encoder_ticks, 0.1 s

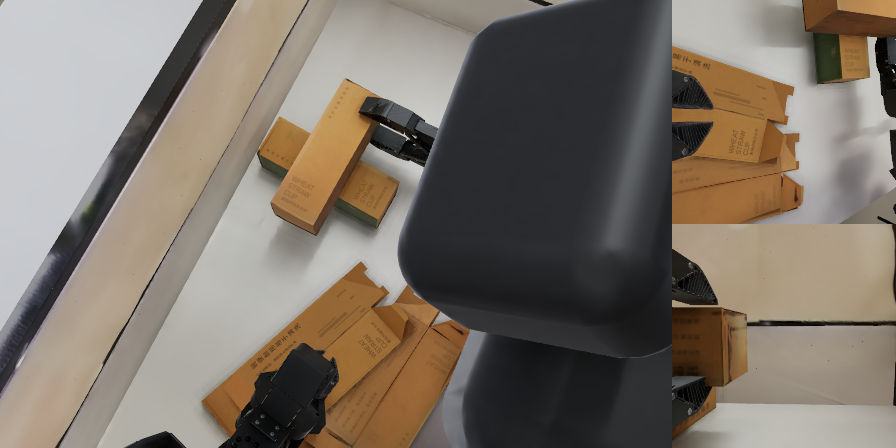R joints 50 -20 21 -113 -105 -29 40, 260 -235 102, 100 -5 0, 0 0 -100, 63. L joints 62 143 5 -137 47 -2 7, 163 103 95, -11 -58 -81, -98 18 0, 13. Camera 133 120 901, 11 -24 -97, -90 -44 0
2615,1820,2287,764,851,1716,2499,63,2759,3670,2109,493,2586,2022,2133,13

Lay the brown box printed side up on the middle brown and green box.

2603,1815,2299,779,838,1709,2510,52,2759,3670,2109,493,2586,2022,2133,12
